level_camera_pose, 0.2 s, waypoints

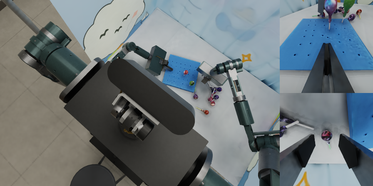R 399 966 340, 18 96 21, -76 0 65, 43. L 184 975 390, 81 53 -25, -29 0 -96, 0. Camera 1006, 0 97 24, 100 0 0
R600742335518596521424500565043 L546744348581553475471500404000

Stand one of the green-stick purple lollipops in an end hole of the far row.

R600746335518596521424500565044
